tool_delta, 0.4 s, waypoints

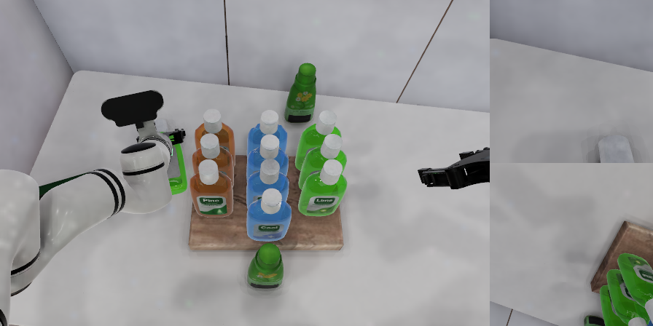R 257 448 237, -17 88 44, -93 1 -37, 56. L -178 732 464, -13 75 65, 98 0 20, 60. Camera 764, 0 88 48, 100 0 0

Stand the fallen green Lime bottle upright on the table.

R500500500500500500501 L458477464501475500501
